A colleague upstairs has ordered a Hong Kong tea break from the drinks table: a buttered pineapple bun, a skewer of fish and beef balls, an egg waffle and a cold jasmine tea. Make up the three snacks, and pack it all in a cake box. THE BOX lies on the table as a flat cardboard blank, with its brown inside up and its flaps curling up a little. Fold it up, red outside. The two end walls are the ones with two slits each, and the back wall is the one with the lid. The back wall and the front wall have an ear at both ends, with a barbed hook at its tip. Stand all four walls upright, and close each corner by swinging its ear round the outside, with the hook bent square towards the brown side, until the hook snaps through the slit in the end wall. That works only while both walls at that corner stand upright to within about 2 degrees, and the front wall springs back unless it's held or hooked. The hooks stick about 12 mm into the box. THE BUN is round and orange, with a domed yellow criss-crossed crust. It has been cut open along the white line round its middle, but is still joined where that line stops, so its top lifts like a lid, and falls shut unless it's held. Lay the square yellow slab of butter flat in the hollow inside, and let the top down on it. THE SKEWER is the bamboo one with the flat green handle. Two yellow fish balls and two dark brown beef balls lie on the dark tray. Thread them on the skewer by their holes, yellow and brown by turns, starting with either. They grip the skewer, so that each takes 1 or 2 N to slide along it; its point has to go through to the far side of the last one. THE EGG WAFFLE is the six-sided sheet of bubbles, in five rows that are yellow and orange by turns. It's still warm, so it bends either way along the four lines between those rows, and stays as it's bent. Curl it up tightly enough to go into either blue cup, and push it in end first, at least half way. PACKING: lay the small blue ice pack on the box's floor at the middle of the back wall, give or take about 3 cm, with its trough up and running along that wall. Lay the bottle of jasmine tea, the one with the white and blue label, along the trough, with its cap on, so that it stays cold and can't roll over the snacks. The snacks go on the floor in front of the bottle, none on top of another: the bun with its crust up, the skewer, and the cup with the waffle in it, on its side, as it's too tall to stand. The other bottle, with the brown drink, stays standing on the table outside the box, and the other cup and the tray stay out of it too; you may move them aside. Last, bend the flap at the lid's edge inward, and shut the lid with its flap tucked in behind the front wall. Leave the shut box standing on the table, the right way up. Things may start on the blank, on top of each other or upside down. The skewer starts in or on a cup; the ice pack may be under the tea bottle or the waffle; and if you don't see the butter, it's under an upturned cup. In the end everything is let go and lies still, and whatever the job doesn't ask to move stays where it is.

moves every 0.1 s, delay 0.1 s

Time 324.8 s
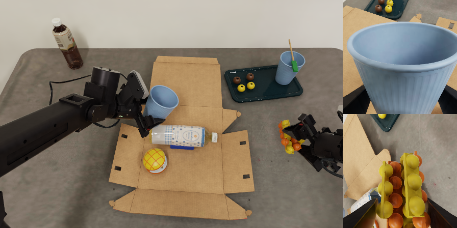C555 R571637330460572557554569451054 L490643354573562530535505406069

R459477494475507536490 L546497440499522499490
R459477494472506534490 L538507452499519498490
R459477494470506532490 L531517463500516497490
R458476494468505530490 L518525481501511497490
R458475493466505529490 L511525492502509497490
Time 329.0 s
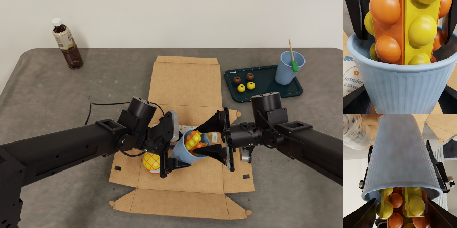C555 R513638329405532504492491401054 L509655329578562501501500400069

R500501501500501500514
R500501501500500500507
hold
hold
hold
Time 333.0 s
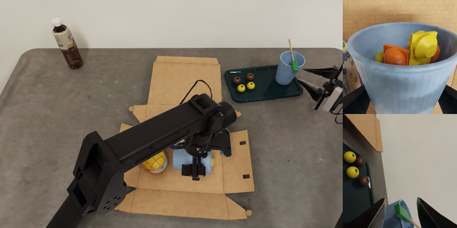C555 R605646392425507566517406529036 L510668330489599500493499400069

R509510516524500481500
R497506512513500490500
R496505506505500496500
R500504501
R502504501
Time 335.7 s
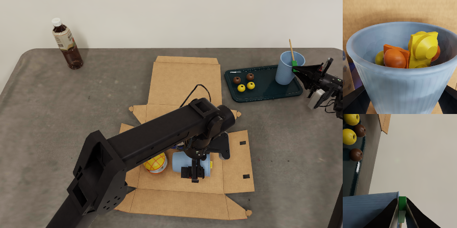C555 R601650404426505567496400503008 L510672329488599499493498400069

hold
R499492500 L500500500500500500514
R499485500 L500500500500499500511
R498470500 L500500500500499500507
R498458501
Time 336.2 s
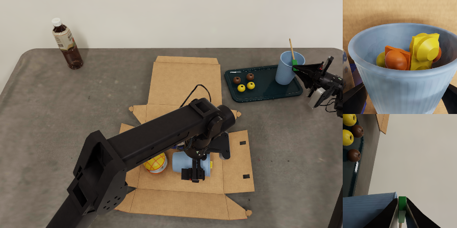C555 R601648404426505567497400504008 L510672330489599500493499400080

R485453508 L499485499500500496500
R472454514 L500471499499500491500
R468467515489506509493 L502458500499500484500
R474479513477513518493 L502454500499500481500
R485486510470518524493 L504457505501497482500
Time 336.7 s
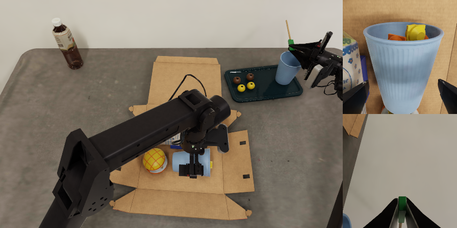C555 R591630409429506570503401512008 L510662329500600499494499400080

R491489509467521526493 L506460510504493483500
R491490508468522527493 L512474530507486478492
R490490508469523527493 L518484548509481471492
R490492507471524527493 L521493559511479466487
R491492507471526527493 L523494559512480464491
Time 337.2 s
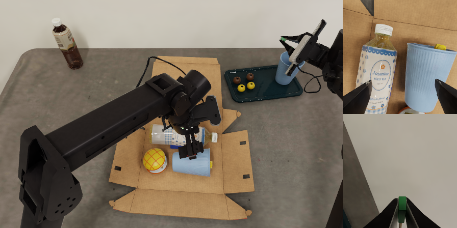C555 R584626412451521584550428547008 L513652341532594510514506401071

R492491507473528527493 L525492556513483463487
R491490507475529527493 L524490555513485463491
R490489507478532526493 L523489556513487463487
R489489507480534526493 L522491558514488463491
R486494509483535524493 L520494556513491467492
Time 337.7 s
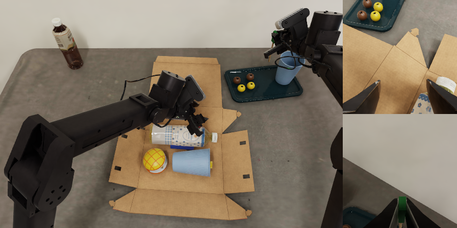C555 R578623416479544587591476534008 L521654365568562538543507410050

R485502510485535522493 L519492555512494470500
R491515506490523513493 L516489547510497477500
R498521502496511506493 L512488540509498482500
R505510503501504502493 L507488522506499490500
R507497505504502500493 L502490509503500495500
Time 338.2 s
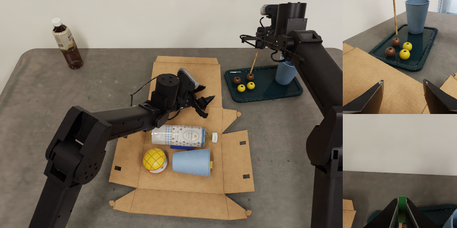C555 R571629418498559581600501501008 L528657386581530550552501415045

R503487506505500500493 L501490503502500497500
R502489504504500500493 L500491503
R502490504504500500493 L500493503
R502491504504500500493 L500493503
R501492503503500500493 L500495502
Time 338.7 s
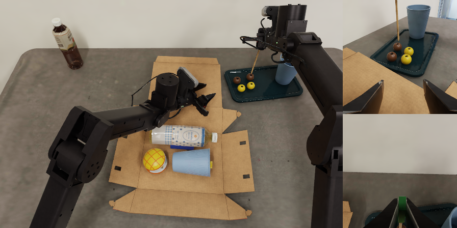C555 R572629418499558582600501500008 L529656387582528551552501415045

R500495501 L499497502
R500496501 L499498501
R500496501
R500497500
hold
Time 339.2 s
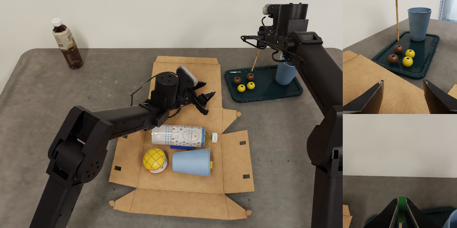C555 R573628419499556583600501500008 L529655387582526551553501415045

hold
hold
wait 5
R500504500
R501507500
R501509501
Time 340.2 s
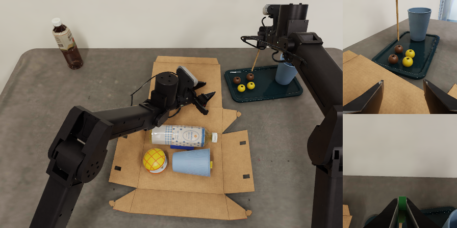C555 R573629419499556583600501500008 L529655387582526551553501415045

R501508501
R500505501
R499504501
hold
hold
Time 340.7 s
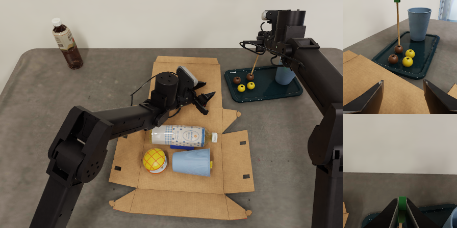C555 R573632419500556583600501499008 L529655387582526551553501415045

R499498501
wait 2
R499501500
R499504501
R499507501
R499509500
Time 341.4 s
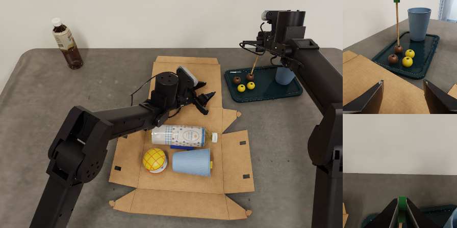C555 R573632419500555583600501499008 L529655387582526551553501415045

R499512500
R499512500
R499509501
R499509501
R499507501
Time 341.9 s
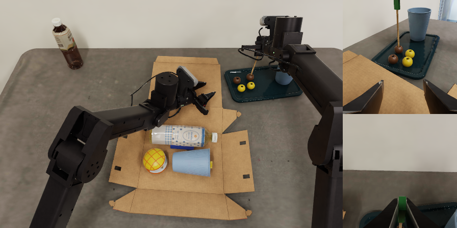C555 R573637419500555583600501500008 L529655387582526551553501415045

R499508500
R499507500
R499507499
R499507499
R499507499
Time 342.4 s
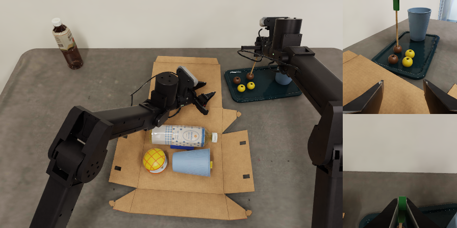C555 R573637420500554584600501500008 L529655387582526551553501415045

R499506499
R499506499
R499506499
R499506499
R499505499
R500504499
R500503499
R500502499
R500502499
hold
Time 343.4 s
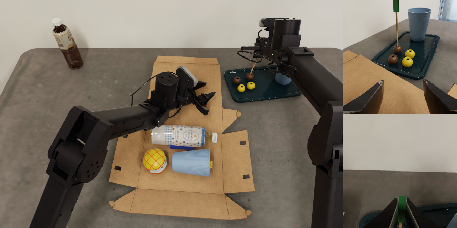C555 R573638420500555584600501500008 L529655387582526551553501415045

hold
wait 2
R500485500
R500470500
R500460500
R500457501
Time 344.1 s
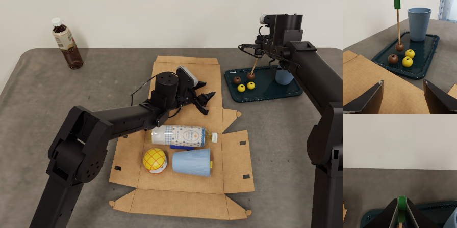C555 R573634419500557582600501500008 L529655387582526551553501415045

R500474497
R500488494
R499495488
R497491484503499500493
R497486483505499500493
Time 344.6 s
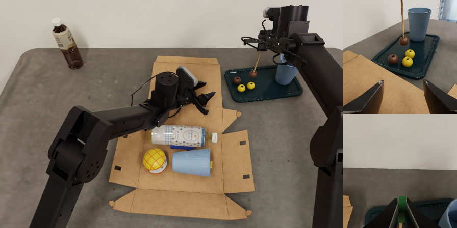C555 R572630415499560580600501500008 L529655387582526551553501415045

R497486484506499500493
R498490489506499500493
R498492494505499500493
R499490499505500500493
R499487502505500500493
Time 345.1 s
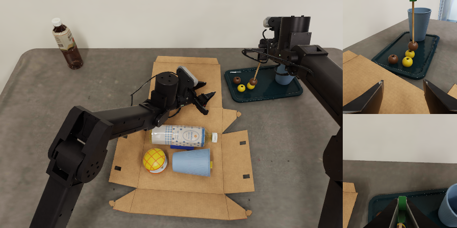C555 R571631407499559581600501501008 L529655387582526551553501415045

R500485503505500500493
R500485503505500500493
R500486503505500500493
R501486503504500500493
R500489503503500500493
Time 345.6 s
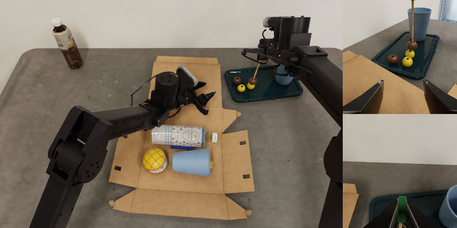C555 R571630407498558581600501501008 L529655387582526551553501415045

R500494501
R500497500
hold
hold
hold
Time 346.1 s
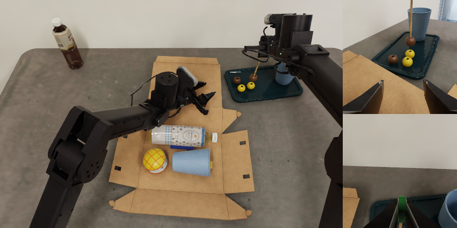C555 R571627408498556583600501501008 L529655387582526551553501415045

hold
R501504501
R501508501
R501510501
R502512501
R502510501
R502509501
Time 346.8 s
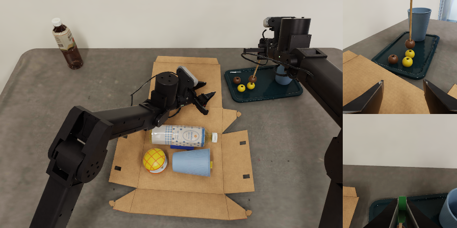C555 R571630408498555583600501501008 L529655387582526551553501415045

R502505501
R502503501
R502503501
R502504501
R502503501
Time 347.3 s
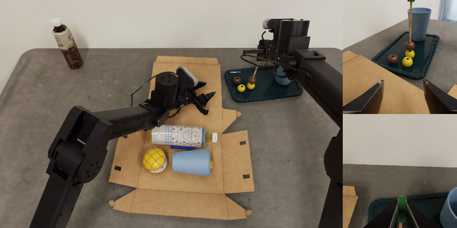C555 R571631408498555583600501501008 L529655387582526551553501415045

R501502500
hold
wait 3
R500503499
R500505499
R500507499
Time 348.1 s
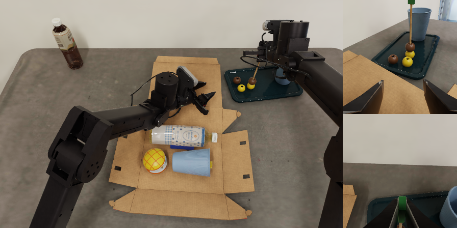C555 R571633408499556583600501501008 L529655387582526551553501415045

R500507499
R500509499
R500511499
R500512499
R500513499
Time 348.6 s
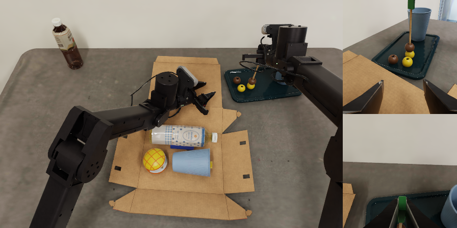C555 R571635408499555584600501501008 L529655387582526551553501415045

R500512499
R500511499
R500509499
R500509498
R500509498
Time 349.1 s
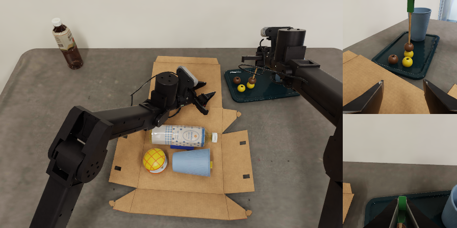C555 R571637409499554584600501501008 L529655387582526551553501415045

R500509498
R500509498
R500509498
R500508498
R500507497
R500505497
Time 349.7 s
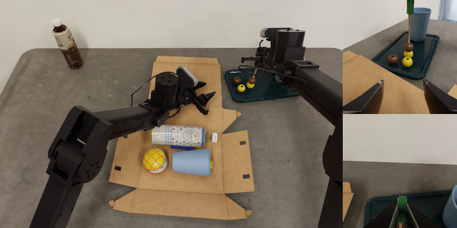C555 R571638409499554584600501501008 L529655387582526551553501415045

R500504498
R500504498
R500503498
R500502499
hold
hold
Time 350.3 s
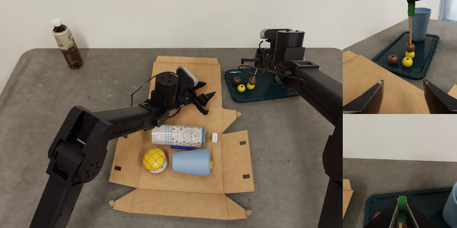C555 R571639408499555583600501501008 L529655387582526551553501415045

hold
R500497500 L501492501504500495485
R500495500 L502483502507500489485
R500484500 L503477503509500486477
R500473500 L503479503509500485484
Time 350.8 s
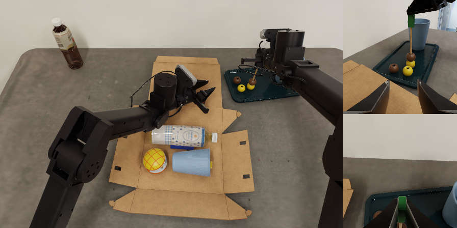C555 R571639408499557582600501501008 L529650388584516553553502415028

R500463501 L501491501505500491491
R500454504506500500493 L500499500502500496500
R495447503507495500493 L500503500
R491445500506490500493 L500505500
R470447490505480501493 L500506500
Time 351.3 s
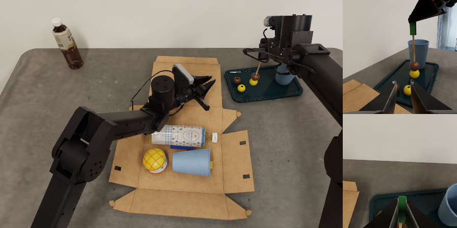C555 R571628407496560580600501504008 L530645388585503553553503415016

R451450481505472501493 L500506500
R436455475505465501493 L500505500
R432458473506462500493 L500503500
R441463476506468500493
R449466479506475500493
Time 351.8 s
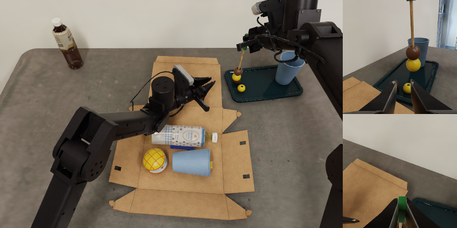C555 R551614398464559572591504542008 L530646388585504553553502415016

R461473484506483500493
R469478488505488501493
R484482495505494501493
R492482500506496501493
R497485502506498501493
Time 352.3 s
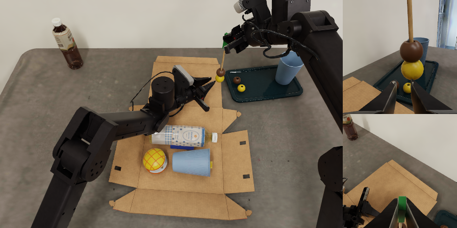C555 R535607390447559561577504563008 L530646388585504553553502415016

R497485503506498501493
R497485503506499501493
R497484503506499502493
R498486502505499501493
R498490501504499501493
